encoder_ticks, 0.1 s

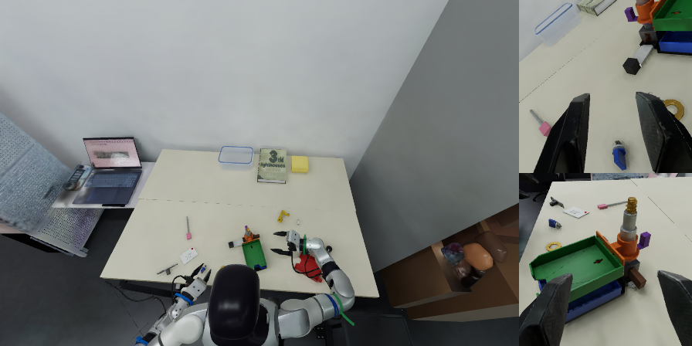R joints -38 -69 50 8 61 -16 57, 283 -100 128, 18 95 -26, 98 -18 1, 60. L joints 59 57 6 -41 -7 -19 8, 174 176 116, 89 -36 -27, -45 -75 -49, 31. Camera -48 -63 1021, 62 3 -79, 2 -100 -2
1613,1263,2613,2139,2747,1862,2700,60,2717,2692,2114,1582,1964,1836,2143,31

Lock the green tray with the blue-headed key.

1613,1263,2613,2139,2747,1862,2700,60,2751,2699,2124,1643,1823,1789,2081,32
